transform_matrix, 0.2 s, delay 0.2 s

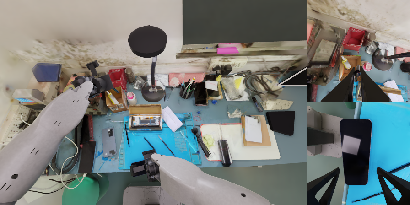R 381 -17 39, -3 15 -99, 98 21 0, 89. L 766 184 248, 60 -3 -80, 20 -96 18, 13. Base. Head 0 63. Camera 415 -54 774, 41 1 -91, -2 -100 -3
right matrix: -0.209 0.978 -0.030 0.381 0.966 0.211 0.150 -0.017 0.153 0.002 -0.988 0.039; gripper: 0.089
left matrix: 0.773 0.204 0.600 0.766 0.274 -0.961 -0.026 0.184 0.572 0.185 -0.799 0.248; gripper: 0.013
base: 0.000 0.000 0.000
head: 0.000 1.102

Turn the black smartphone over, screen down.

right matrix: -0.209 0.977 -0.033 0.378 0.966 0.211 0.150 -0.017 0.154 -0.001 -0.988 0.038; gripper: 0.090
left matrix: 0.773 0.204 0.601 0.766 0.274 -0.961 -0.026 0.184 0.573 0.184 -0.799 0.248; gripper: 0.000
head: 0.000 1.105
